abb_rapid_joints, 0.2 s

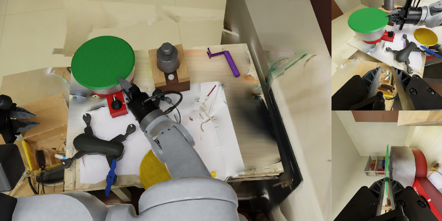R joints 84 73 -114 -81 100 11 21, 467 -45 106, 84 54 0, 0 0 -100, 5. L joints -10 -14 44 -113 -58 19 -20, 353 189 131, 27 -51 -82, -88 -47 0, 26. Camera -19 -193 876, 44 3 -90, -8 -99 -7
T_ROB_R: MoveAbsJ [84.4,72.8,-114.1,-81.3,100.2,10.9,21.5], vmax, fine, tool0;
T_ROB_R: g_MoveTo 5.0;
T_ROB_L: MoveAbsJ [-10.2,-13.7,44.2,-113.5,-58.2,19.2,-20.3], vmax, fine, tool0;
T_ROB_L: g_MoveTo 26.0;

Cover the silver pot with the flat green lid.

T_ROB_R: MoveAbsJ [85.0,73.2,-114.5,-79.1,99.8,11.0,23.0], vmax, fine, tool0;
T_ROB_R: g_MoveTo 0.0;
T_ROB_L: g_MoveTo 26.3;
